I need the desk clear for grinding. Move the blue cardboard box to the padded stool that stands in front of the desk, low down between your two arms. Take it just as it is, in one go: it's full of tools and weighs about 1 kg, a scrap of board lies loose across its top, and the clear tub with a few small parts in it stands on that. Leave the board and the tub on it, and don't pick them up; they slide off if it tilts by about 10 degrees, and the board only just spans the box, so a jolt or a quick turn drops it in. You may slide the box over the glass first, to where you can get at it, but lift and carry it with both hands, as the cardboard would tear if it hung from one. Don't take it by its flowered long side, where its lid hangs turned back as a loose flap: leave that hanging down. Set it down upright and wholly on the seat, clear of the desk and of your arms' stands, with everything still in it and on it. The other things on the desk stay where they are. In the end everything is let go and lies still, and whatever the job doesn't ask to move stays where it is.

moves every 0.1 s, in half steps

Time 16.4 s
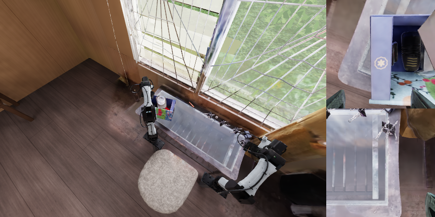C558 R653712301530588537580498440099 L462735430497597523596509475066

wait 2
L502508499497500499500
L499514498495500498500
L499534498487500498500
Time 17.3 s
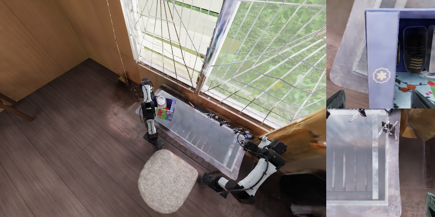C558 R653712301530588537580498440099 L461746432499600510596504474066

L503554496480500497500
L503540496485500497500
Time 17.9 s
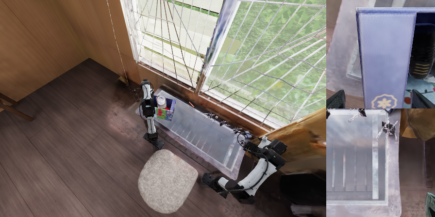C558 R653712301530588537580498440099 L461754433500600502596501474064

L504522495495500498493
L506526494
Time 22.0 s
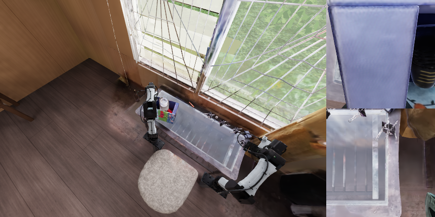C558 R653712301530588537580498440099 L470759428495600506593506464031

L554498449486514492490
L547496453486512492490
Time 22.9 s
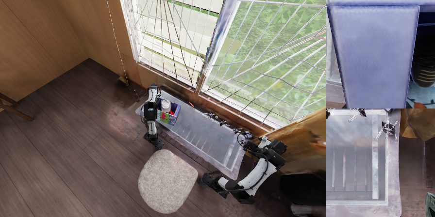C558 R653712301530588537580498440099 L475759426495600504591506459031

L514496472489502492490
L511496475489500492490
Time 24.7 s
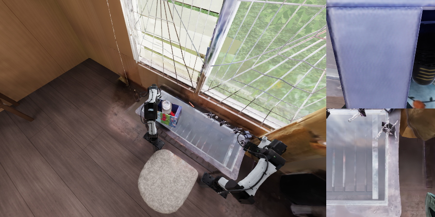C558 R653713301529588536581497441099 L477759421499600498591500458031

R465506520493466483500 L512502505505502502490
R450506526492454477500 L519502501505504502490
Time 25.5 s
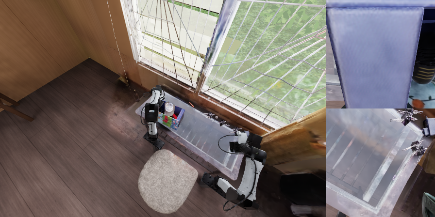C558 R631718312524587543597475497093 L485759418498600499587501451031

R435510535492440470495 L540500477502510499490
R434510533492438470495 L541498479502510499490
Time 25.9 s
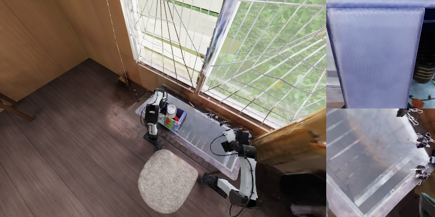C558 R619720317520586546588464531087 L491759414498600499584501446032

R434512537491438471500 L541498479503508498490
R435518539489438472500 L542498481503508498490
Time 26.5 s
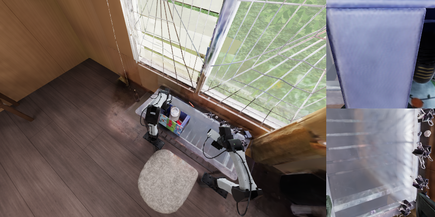C558 R600726325512588545554456572080 L500759409497600498580502440032

R429508540491436473500 L544498480504510495490
R427504541493434472500 L546498479504510495490
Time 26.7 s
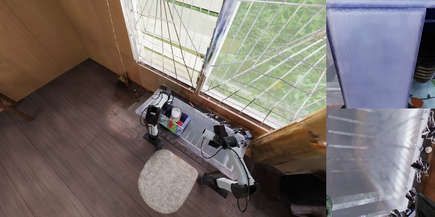C558 R594727328510589544538455581080 L503759408497600498578502437032

R429504540493434472494 L547498481504510495490
R428506539491432473495 L547498482504508495490
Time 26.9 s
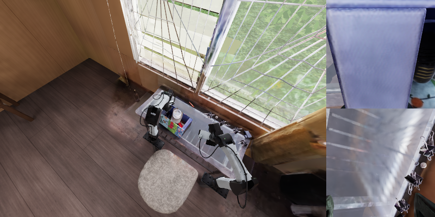C558 R588728331508590544521456587076 L506759406496600498576502435032

R429508538491432473495 L546496483504508495490
R428510536490432474500 L548496484504508495490
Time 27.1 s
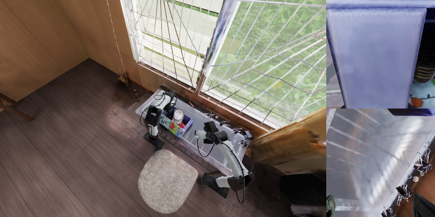C558 R582730334506590543504457590074 L509759404496600498574501433032

R429512533489432472500 L548496484504510495490
R427512530488432470500 L548496484504508495490
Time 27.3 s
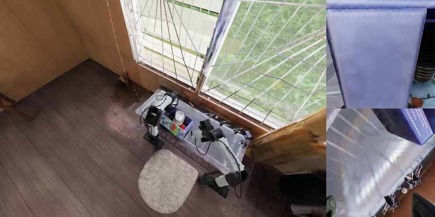C558 R576731338504591542486459590073 L512759402496600498572501431032

R430516526485432469495 L548496487506508494490
R432516522483432470495 L549496489506508494490
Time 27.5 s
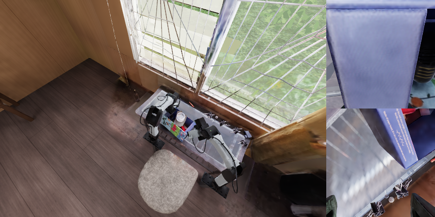C558 R569732341503592540469463587070 L515759400496600498570501429032

R437516519484436472495 L546496492506508494490
R443518516484442472500 L543494494506508494490
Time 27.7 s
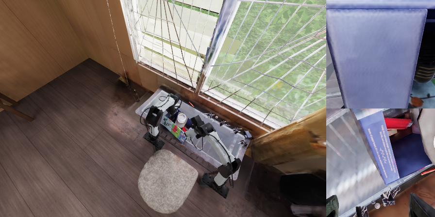C558 R564733345501592539454466582067 L517759398496600497568501427032

R451514511487454477500 L535494501506506494490
R462512510490466483500 L529494507508504493490
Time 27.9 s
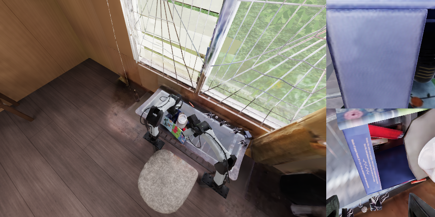C558 R559734347501593538444469577067 L519759397496600497567501426032

R481510499490480487500 L525494511508502493490
R496506493492488491500 L521494513508502493490
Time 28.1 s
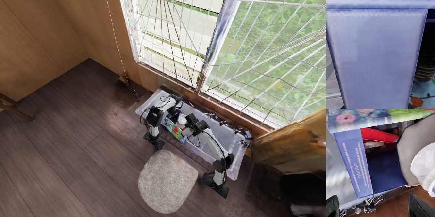C558 R557734348500593537440470574067 L519759396496600497567501425032

R505506488493492492500 L520494516508500493490
R505506488493494492500 L519494517508500493490
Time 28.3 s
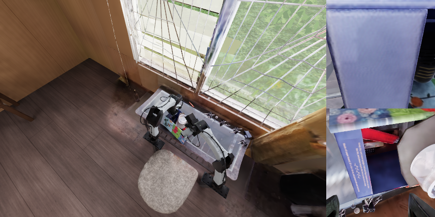C558 R557734348500593537439471574067 L519759396496600497567501426032

R505504488494496494500 L519494517508500493490
R505504488494496494500 L519494517508500493490
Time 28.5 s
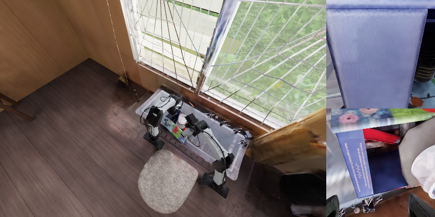C558 R557734348501593536438472573067 L519759396496600497567501426032

R501504490495498496500 L519494517508502493490
R501502493 L518494515508502493490
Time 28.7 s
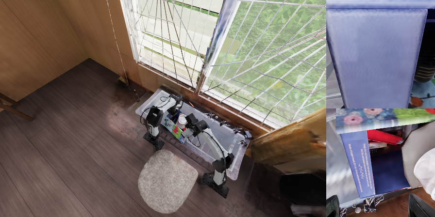C558 R558734347502594535437474573067 L520759396496600497567501425032

L516494516508502493490
L513494515506500494490
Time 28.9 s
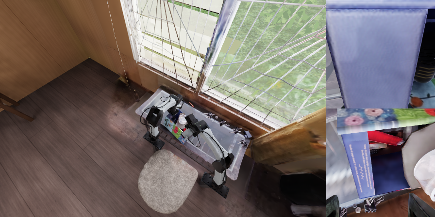C558 R558734346502594535437474573067 L520759396496600497566501425032

L512494516506500494490
L511494515507500496490
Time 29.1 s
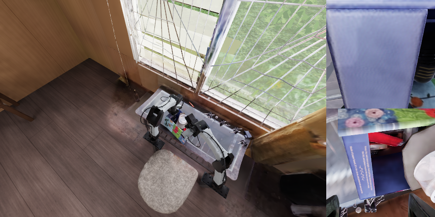C558 R558734346502594535437475573067 L521759396496600497566500425032

L506496510505500497490
L505496509
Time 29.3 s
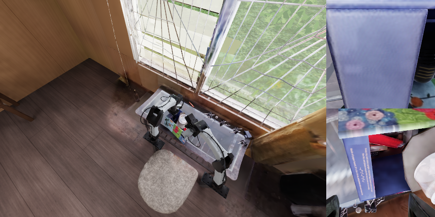C558 R558734346502594534437475573067 L521759397497600498566500425032

L502496508
L501496506
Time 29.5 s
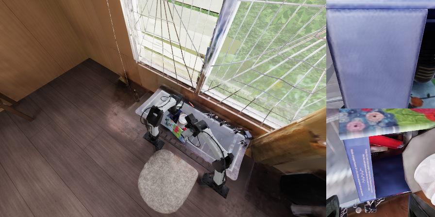C558 R558734346502594534437475573067 L521759397498600499566501425032

L500498504
hold
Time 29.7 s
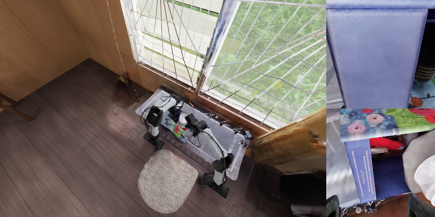C558 R558734346502594534437475573067 L522759398498600500566501425032

L495500498
L495500498
L495500498
L495500498
L497500499
L497500499
hold
R503508501497498499500
R505514502494498497500
R513534502487498493500
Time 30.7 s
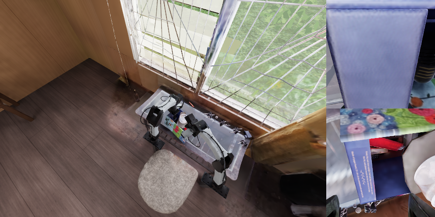C558 R557735347503594534437475573067 L522759398499600500566501425032

R523552503481498490500
R528572505474496487500
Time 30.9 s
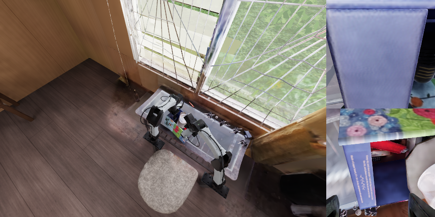C558 R558739348505595531436480574067 L522759398499600500566501425032

R533576506472498486500
R528570505473498488500
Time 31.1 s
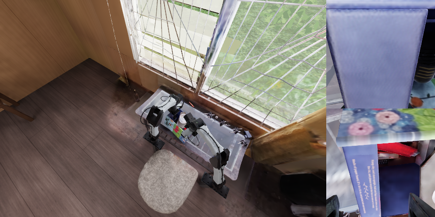C558 R560745349509597524435487575067 L522759398499600500566501425032

R523556503479498491500
R516542500484498495500
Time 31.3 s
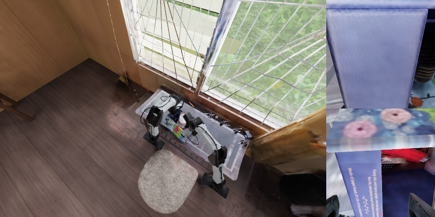C558 R561750350511597520435492575067 L522759398499600500566501425032

R513532499487498498500
R513530499489500497500
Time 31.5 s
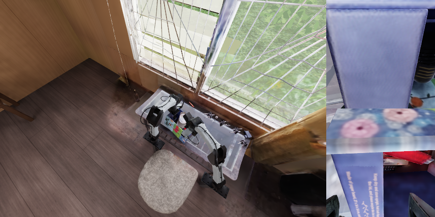C558 R562752351512598518434494575067 L522759398499600500566501425032

R511526499490500499500
R508524498493500499492
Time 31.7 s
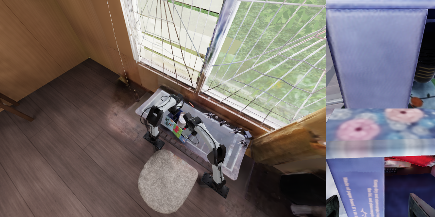C558 R562753351513598517434495575065 L522759398499600500566501425032

R509522500496500500492
R511526499496500500495
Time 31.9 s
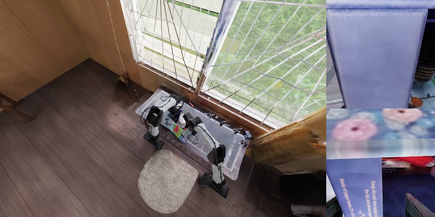C558 R562754351513598518434495575059 L522759398498600500566501425032

R512526498
R513522495493500499492
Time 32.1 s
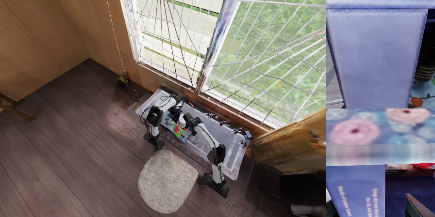C558 R563755351513598517434495575057 L522759398498600500566501425032

R514520492493500499493
R513520490493500499491
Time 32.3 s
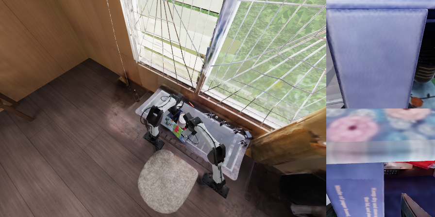C558 R563756351513598517434495575051 L522759398498600500566501425032

R512518489493500499494
R508512491494500501500
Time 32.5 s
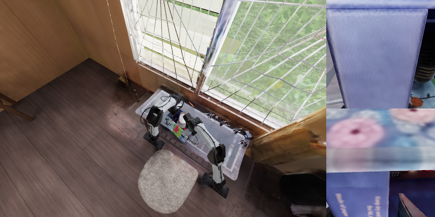C558 R563757351513598516434496575047 L522759398498600500566501425032

R509508492
R508508491
